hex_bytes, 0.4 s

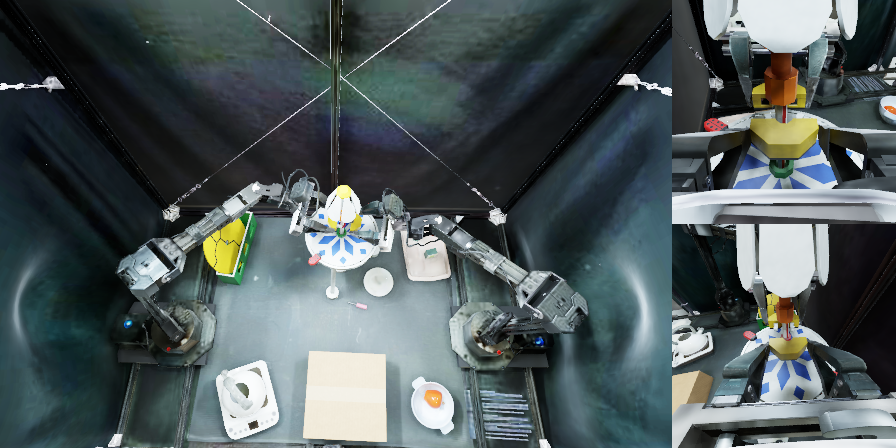R 62 941 454, -94 28 18, 19 1 98, 54. L 1 937 461, 92 34 -20, -20 -1 -98, 54. Camera 1250, 1 90 43, 100 -1 0

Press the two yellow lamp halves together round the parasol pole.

81281182D800800800D028257F8867800800800CF3
